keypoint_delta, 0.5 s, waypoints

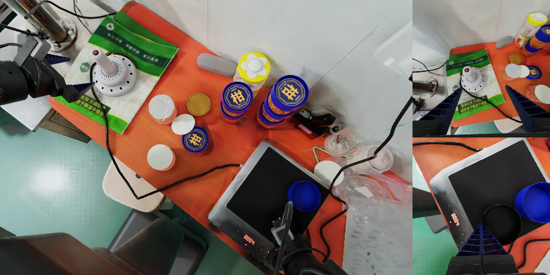R 212 796 -150, -21 90 39, 88 0 48, 3. L -348 627 302, 49 69 52, 73 0 -69, 103. Camera 885, 0 98 18, 100 0 0

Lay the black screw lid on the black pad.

R501520500486500492513500507 L500500500503500497497500503
